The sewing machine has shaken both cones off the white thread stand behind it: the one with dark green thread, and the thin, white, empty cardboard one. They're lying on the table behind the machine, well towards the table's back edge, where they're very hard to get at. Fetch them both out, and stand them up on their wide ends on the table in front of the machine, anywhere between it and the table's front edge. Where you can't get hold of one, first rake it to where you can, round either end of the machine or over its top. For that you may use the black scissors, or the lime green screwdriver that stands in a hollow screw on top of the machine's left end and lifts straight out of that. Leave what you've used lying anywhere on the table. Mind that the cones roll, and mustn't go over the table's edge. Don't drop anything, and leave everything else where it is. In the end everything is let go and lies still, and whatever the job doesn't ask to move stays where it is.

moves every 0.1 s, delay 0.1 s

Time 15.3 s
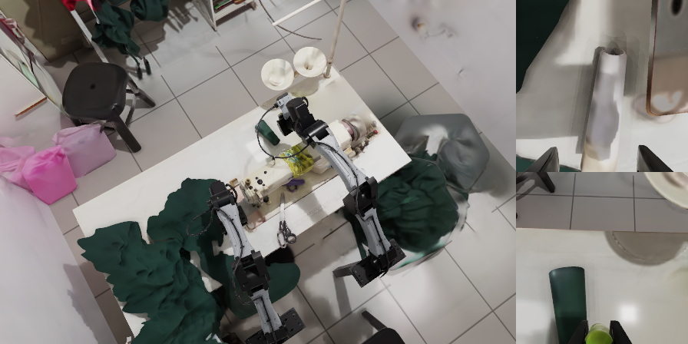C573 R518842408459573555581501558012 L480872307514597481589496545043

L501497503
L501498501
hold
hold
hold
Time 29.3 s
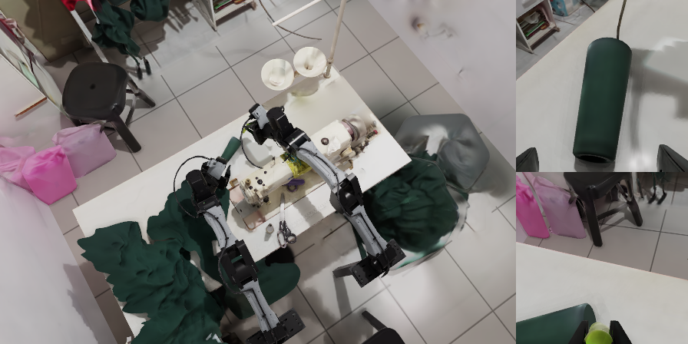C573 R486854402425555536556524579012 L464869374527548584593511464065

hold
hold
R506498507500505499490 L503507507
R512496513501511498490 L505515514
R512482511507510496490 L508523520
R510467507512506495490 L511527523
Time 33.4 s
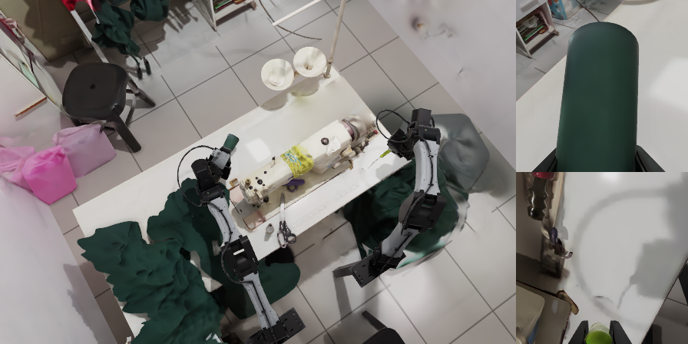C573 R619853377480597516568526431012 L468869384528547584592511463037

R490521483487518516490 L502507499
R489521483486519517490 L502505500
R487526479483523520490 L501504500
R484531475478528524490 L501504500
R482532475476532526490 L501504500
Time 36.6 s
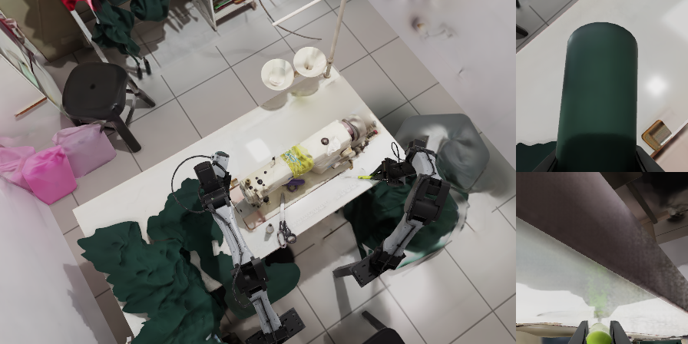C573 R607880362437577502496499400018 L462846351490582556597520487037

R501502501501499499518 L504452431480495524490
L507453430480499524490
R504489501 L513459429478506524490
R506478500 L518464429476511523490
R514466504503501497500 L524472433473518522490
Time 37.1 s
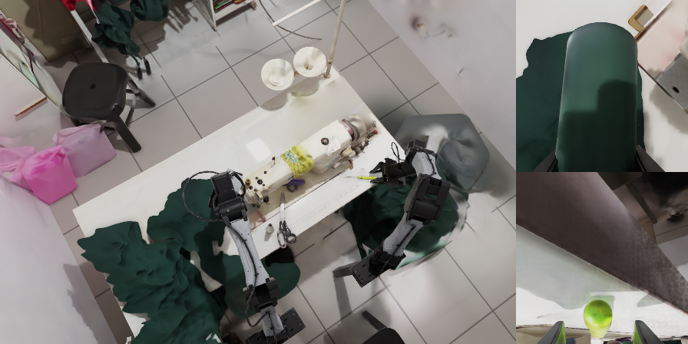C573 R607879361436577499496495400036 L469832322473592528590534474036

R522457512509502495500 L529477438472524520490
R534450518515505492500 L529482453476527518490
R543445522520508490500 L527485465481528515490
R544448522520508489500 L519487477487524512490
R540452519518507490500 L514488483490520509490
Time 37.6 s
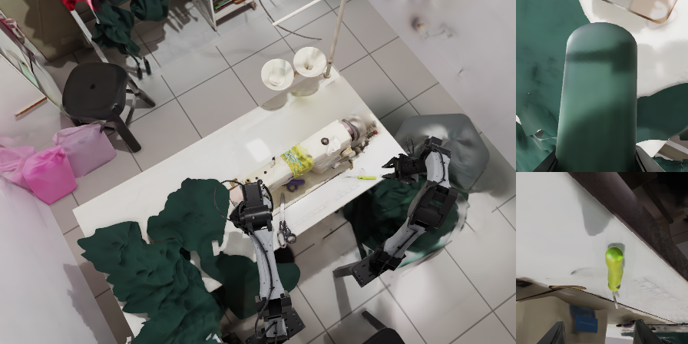C573 R620865367441579516485509401036 L484828306465593509568532435036

R528462514513505492500 L521490488491523508490
R520469510510503493500 L531493490489529508490
R511476506508501495500 L545498497489537508490
R507479504506500495500 L551502503489541509490
R505480504506500496500 L553511511490542510490
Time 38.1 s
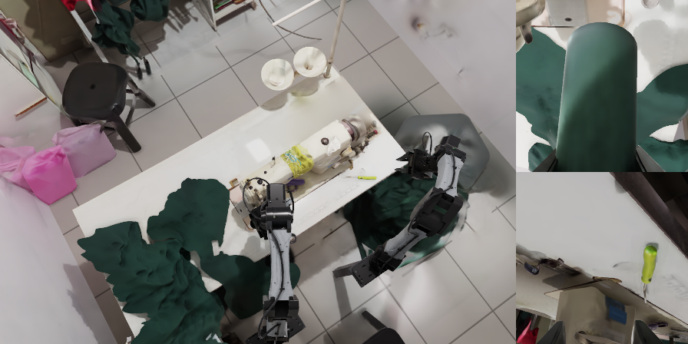C573 R627860370445580525480517403036 L500830307464593511535524409036

R504481504506499496500 L552518521493542511490
R504481504505499496500 L547529525493539514490
R504481504506499496500 L544540526491536516490
R503484503505500496500 L540548524491533518490
R502491501503500497500 L539550523492531519490
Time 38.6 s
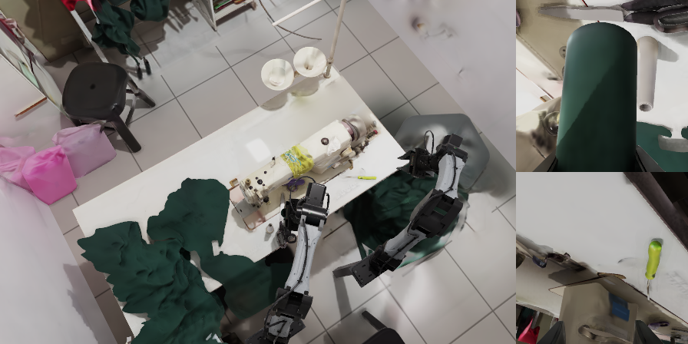C573 R628856370447580528481522404036 L524842320465590526482521404036

R501497501 L533544517493527518490
L528540513494524518490
L517528508496518515490
R500502500 L509520505497513513490
L500509502499507510490
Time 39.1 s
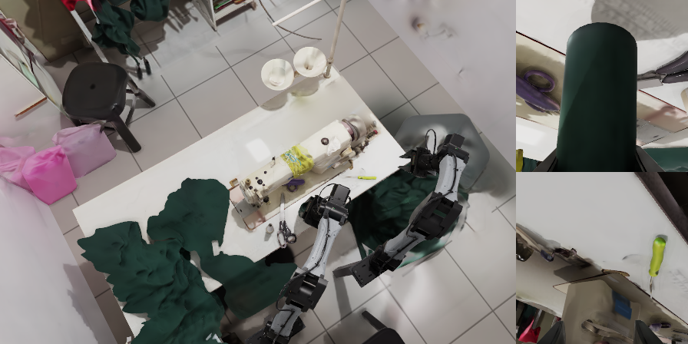C573 R628855371449581529482523404036 L539858326461586532452511413036

L495504501500504508490
L494502500500502506490
L494501500500501506490
L495500500500501505490
L495500500500500505490
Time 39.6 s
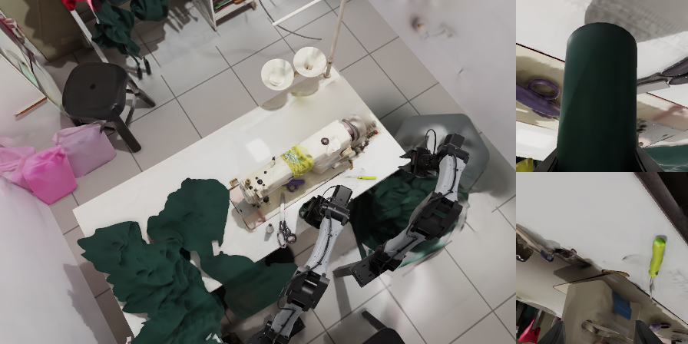C573 R628855371449581529482523404036 L539859327460585533449509415036

L496501499500500504490
L497501499499500503490
L498502499
L499501499
hold
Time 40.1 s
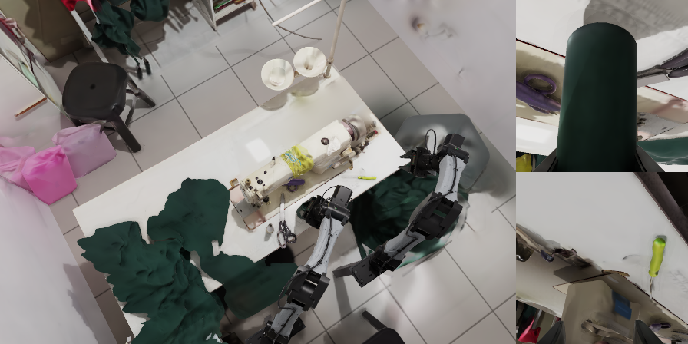C573 R628855371449581529482523404036 L538859327457584533448507415036

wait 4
L501498501
L501498501
L501499501
L501498501
L502507501
L503516502501501500490
L502520500
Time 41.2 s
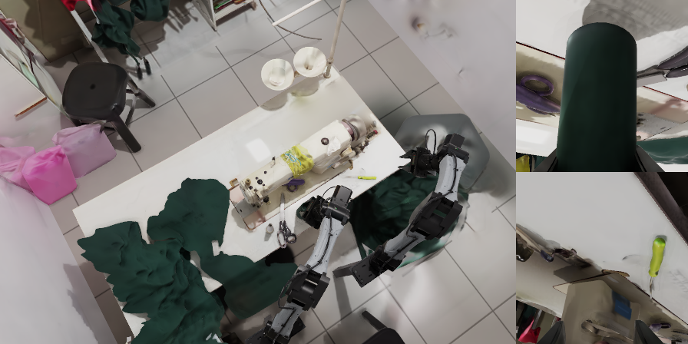C573 R628855371449581529482523404036 L538859328457584535448509415036

L500523496
L498520496
L498517497
L498513497
L498511496
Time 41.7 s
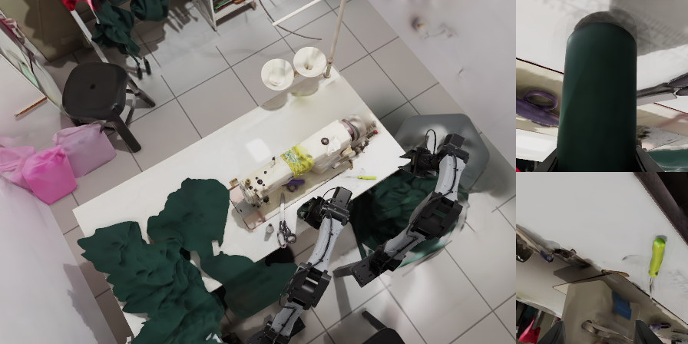C573 R628855371448581529482523404036 L539864328457584534448508415036

L498509497
L498508497
L498508497499500501540
L498508497499500501540
L498506497499500501525
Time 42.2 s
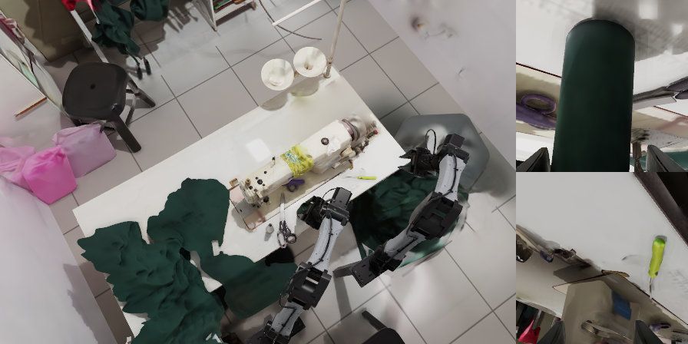C573 R628855371448581529482523404036 L538865327457584534448508415074

L499504498
L500502499
L500501500
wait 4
L508498494500502500500
L516495487500505500500
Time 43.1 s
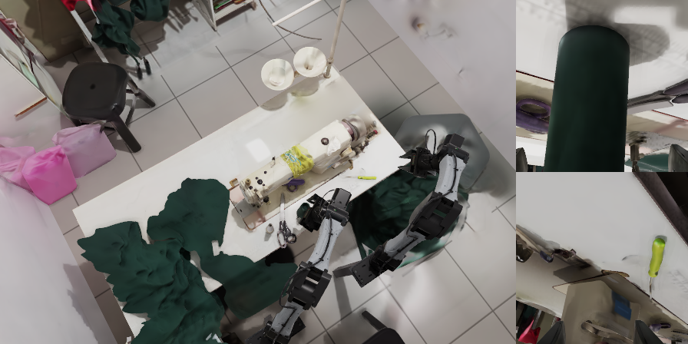C573 R628855371448581529482523404036 L538866327456583534447507415077

L526491480500507500500
L531483478502507499500
L533471479505507496500
L532461480508507494500
L528454484510506493500
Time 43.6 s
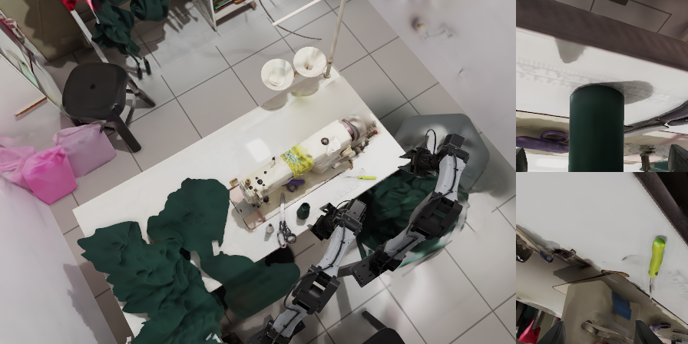C573 R628855371448581529482523404036 L552866319461584538436505424077

L525453486510506492500
L517461489508503493500
L511469491506502495500
L504477495504500496500
L500481497503499497500
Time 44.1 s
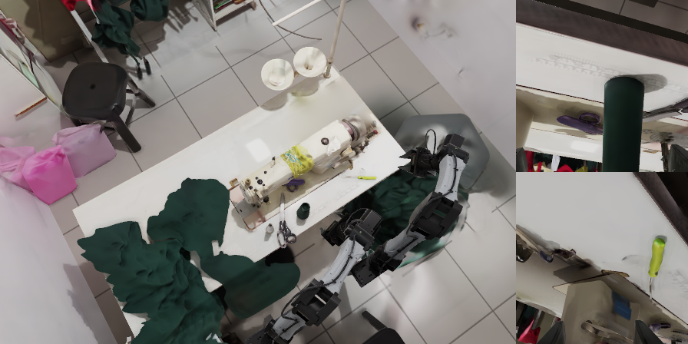C573 R628855371448581529482523404036 L561857315469582547430513430077

L498481498503498497500
L498481499504498496500
L499481499504498496500
L499481499504498496500
L499483499503498497500
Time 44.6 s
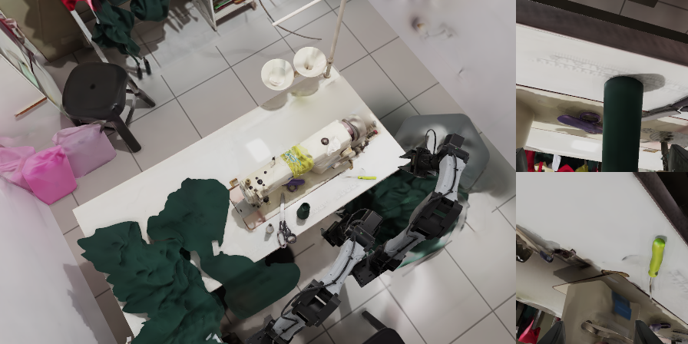C573 R628855371448581529482523404036 L561855315469582548431515429077

L500489500502499498500
L501495501
L502497502
L501497502
L501497501
L501497502
L501497502
L501498501
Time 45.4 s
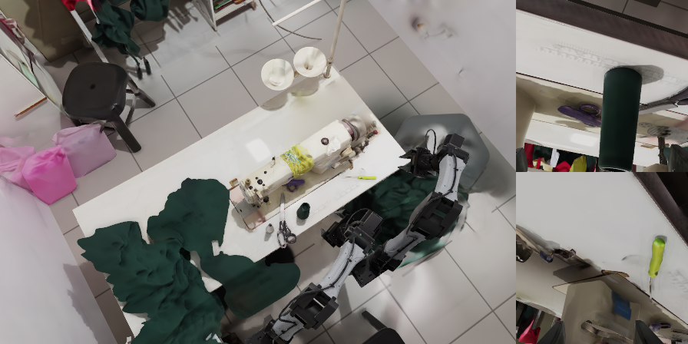C573 R628855371448581529482523404036 L561853315470582548432517429077

hold
hold
hold
hold
hold
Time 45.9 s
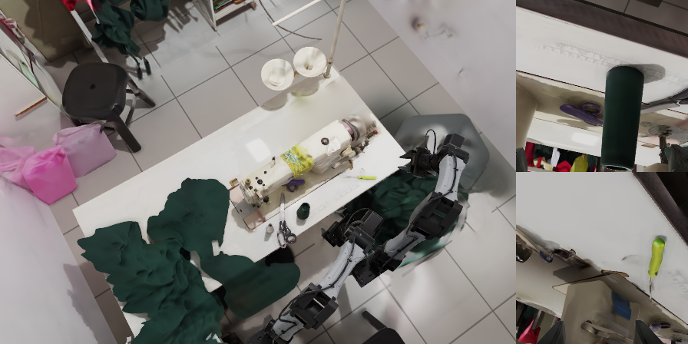C573 R628855371448581529482523404036 L561853315470582549432517429077

hold
hold
hold
hold
hold
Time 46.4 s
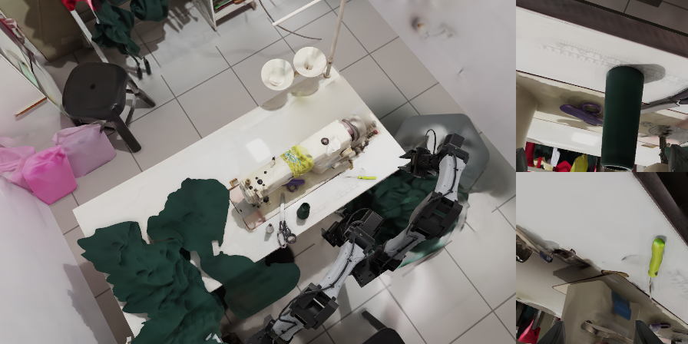C573 R628855371448581529482523404036 L561853315470582549432517429077

hold
hold
hold
hold
hold
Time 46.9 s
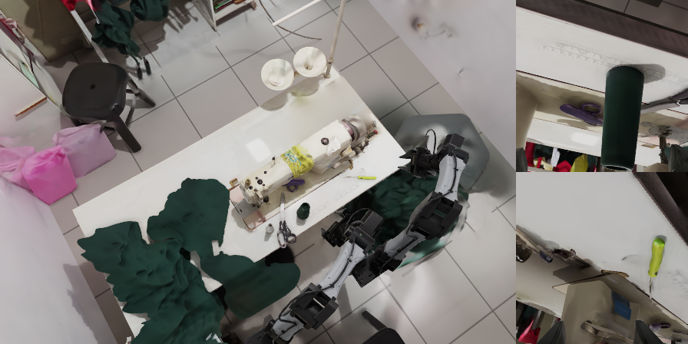C573 R628855371448581529482523404036 L561853315470582549432517429077

done
